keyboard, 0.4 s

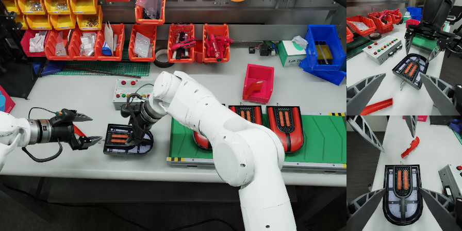R -180 881 524, -58 82 2, 4 1 100, 76. L -295 842 518, 68 61 40, 50 0 -87, 76. Camera 965, -3 83 56, 100 4 0

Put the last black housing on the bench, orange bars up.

R> a10 f18 w1
